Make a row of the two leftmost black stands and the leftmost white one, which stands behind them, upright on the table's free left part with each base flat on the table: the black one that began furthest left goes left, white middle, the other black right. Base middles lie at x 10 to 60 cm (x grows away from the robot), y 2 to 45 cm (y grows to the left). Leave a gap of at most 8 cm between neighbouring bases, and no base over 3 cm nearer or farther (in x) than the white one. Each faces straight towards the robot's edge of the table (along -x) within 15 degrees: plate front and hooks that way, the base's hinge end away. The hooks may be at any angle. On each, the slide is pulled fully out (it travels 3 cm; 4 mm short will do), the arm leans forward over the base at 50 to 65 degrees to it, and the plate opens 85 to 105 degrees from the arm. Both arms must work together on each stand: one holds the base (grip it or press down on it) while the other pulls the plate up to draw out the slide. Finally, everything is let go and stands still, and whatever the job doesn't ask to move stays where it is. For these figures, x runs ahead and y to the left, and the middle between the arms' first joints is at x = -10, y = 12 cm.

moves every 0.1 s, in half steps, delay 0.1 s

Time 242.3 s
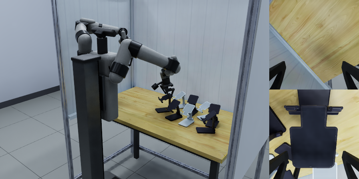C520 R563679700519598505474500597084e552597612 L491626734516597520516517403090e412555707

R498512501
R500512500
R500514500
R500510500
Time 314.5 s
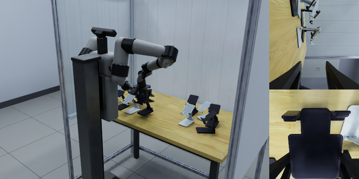C520 R517673672514598513423502564067e547578596 L537685702582499443500400500039e434627717

R491510505
R490512501
R490510501
R490510501e499496517
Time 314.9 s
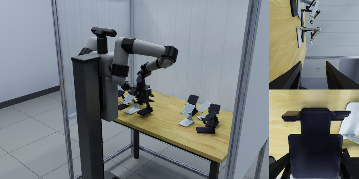C520 R516674673515598515423502564067e547579598 L537685702582499443500400500039e434627717

R491510502e498494520
R493506504
R494502508
R493506504
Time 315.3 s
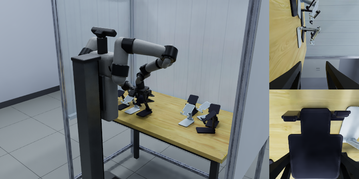C520 R515676673515598514423502564067e547579600 L537685702582499443500400500039e434627717

R496510501
R497510500
R497510503
R496512501e500498516
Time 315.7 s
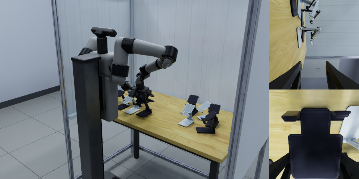C520 R515677673515598514423502564067e547579601 L537685702582499443500400500039e434627717

R496512501e499496517
R497504503
R501498507
R498498504
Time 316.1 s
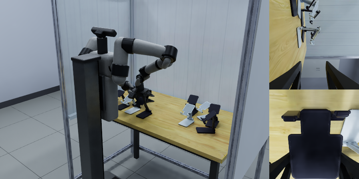C520 R514680673515598514423502564067e547579602 L537685702582499443500400500039e434627717

hold
hold
hold
hold
hold
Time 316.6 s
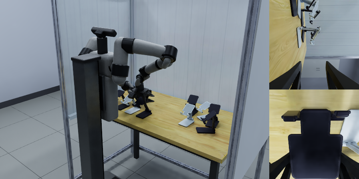C520 R514680673514598514423502564067e547579603 L537685702582499443500400500039e434627717

hold
R500500500500500500518
R500500500500500500518
R500500500500500500515
hold
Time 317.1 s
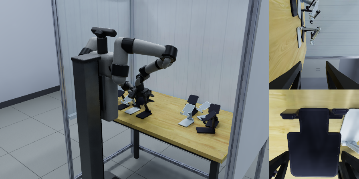C520 R514679673514598514423502564082e547579603 L537685702582499443500400500039e434627717

hold
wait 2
R499490498
R497478497
R502468499
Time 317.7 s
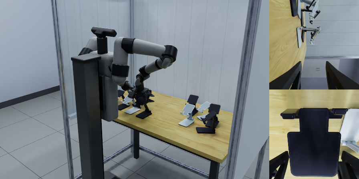C520 R514679674514598514423502564083e547579603 L537685702582499443500400500039e434627717

R499472496
R500474494
R500472494
R499466496e488468492
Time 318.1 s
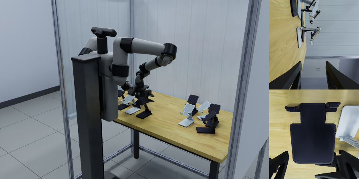C520 R514673674514598515423501564083e546575601 L537685702582499443500400500039e434627717

R500468494e485466492
R498468494
R495468494
R498470494
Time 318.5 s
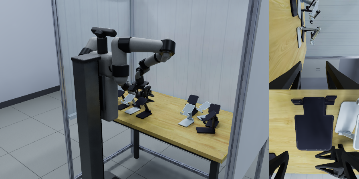C520 R514668674515598515424502564083e544570599 L537685702582499443500400500039e434627717

R502468499
R500470494
R499470493e481470490
R500480494e486474496
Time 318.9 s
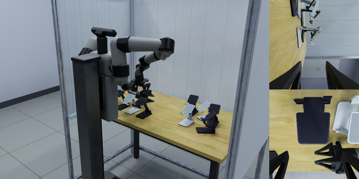C520 R513661673514598515424501564083e542567596 L537685702582499443500400500039e434627717

R500492497
R496500495
R496502495
R496502495
R496502495
R499502496
hold
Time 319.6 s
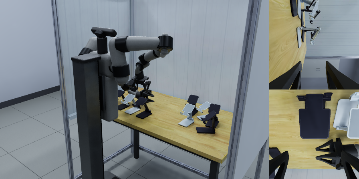C520 R514659673515598515424502564083e540564595 L537685702582499443500400500039e434627717

hold
hold
hold
hold
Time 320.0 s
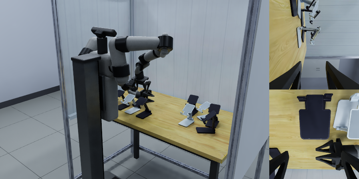C520 R514659673515598515423502564083e540564595 L537685702582499443500400500039e434627717

hold
hold
hold
hold
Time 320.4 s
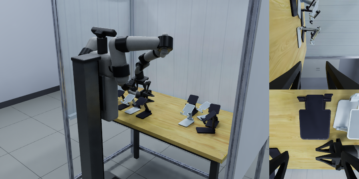C520 R514659673515598515423502564083e540564595 L537685702582499443500400500039e434627717

hold
hold
hold
hold
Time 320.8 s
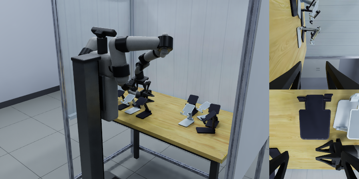C520 R514659673515598515423502564083e540564595 L537685702582499443500400500039e434627717

done
